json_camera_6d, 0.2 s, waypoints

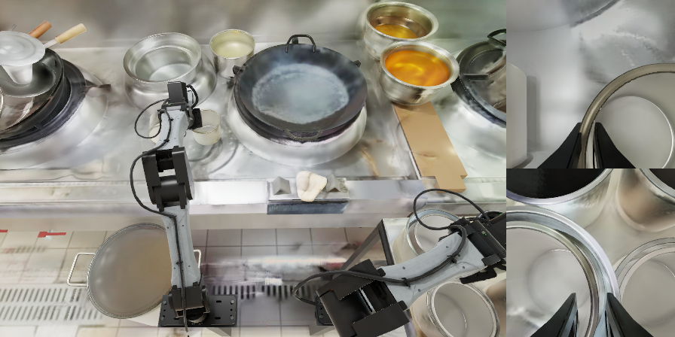R 501 223 681, 50 39 77, 16 83 -53, 23. L -230 -169 1044, -5 -6 100, 99 -13 4, 10. Camera 859, -3 -56 -83
{"right": {"position": [0.501, 0.223, 0.681], "rotation": [0.854, -0.386, -0.349, 0.162, 0.834, -0.528], "gripper": 0.023}, "left": {"position": [-0.230, -0.169, 1.044], "rotation": [-0.129, -0.990, -0.063, 0.990, -0.132, 0.044], "gripper": 0.010}}

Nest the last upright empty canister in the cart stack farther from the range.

{"right": {"position": [0.496, 0.183, 0.646], "rotation": [0.828, -0.435, -0.354, 0.211, 0.827, -0.522], "gripper": 0.025}, "left": {"position": [-0.224, -0.186, 1.002], "rotation": [-0.063, -0.996, -0.069, 0.998, -0.065, 0.021], "gripper": 0.000}}
